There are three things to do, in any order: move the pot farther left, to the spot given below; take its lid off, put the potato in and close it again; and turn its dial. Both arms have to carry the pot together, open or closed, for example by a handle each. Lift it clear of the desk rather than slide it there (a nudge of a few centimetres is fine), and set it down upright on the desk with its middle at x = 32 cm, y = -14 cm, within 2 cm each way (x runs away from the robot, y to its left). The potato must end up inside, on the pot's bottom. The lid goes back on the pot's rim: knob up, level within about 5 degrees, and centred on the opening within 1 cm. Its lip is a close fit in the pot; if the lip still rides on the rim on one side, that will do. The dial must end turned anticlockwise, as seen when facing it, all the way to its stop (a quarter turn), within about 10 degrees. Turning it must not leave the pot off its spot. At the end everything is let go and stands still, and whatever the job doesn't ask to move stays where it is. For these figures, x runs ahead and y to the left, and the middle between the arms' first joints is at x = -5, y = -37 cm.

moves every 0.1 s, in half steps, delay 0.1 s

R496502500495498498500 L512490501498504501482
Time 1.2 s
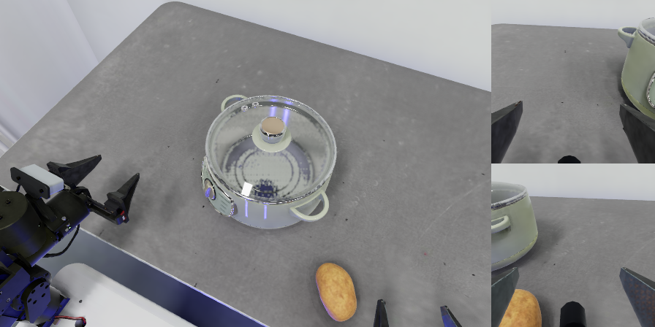C559 R559620264507520598599508491088 L442622323545524586589497454088

R494502501490494498500 L525480502497506503482
R486504502478488495500 L553448504496514506490
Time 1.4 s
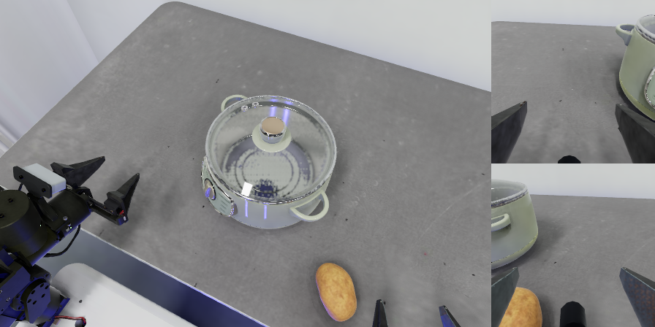C559 R559622264507524597599508491088 L444622322547527584587498451072

R477500502470482492500 L574426508495518509500
R466506503462474489500 L594420512493522510500
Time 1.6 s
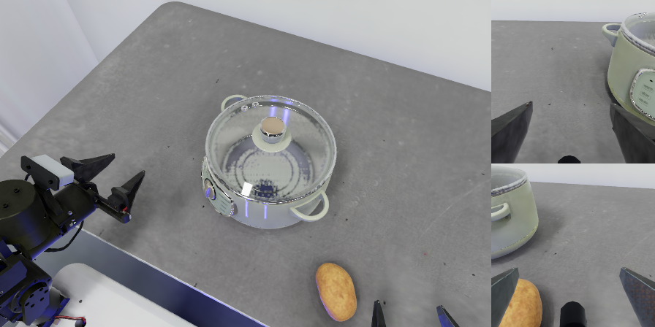C559 R557622265503533594600505495088 L451615322552531579584500445071

R463512502455472488500 L605428513492524510500
R463516502452470487500 L613444511490526511500
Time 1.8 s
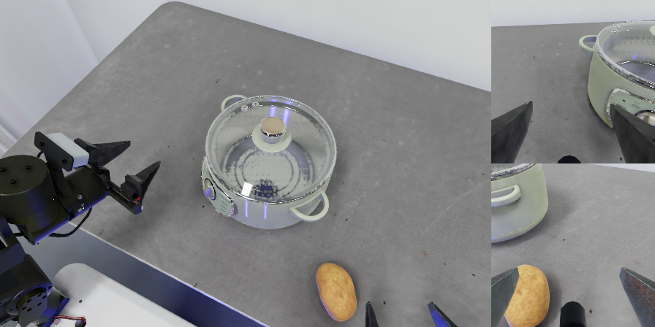C559 R554624265496547588600502504088 L461608323558536574578501438071

R465520501451470485500 L620456511488526512500
R467524500449472486500 L624470511486526513500
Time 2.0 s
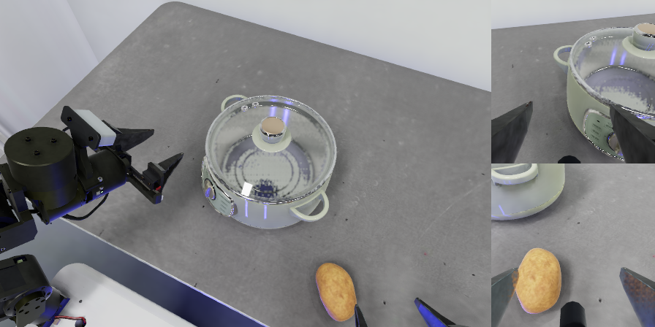C559 R550626265489561578599500514088 L473603324563541567572502431071

R467526500449472486500 L625482508486526513500
R471524498455474488500 L620490506486526513500
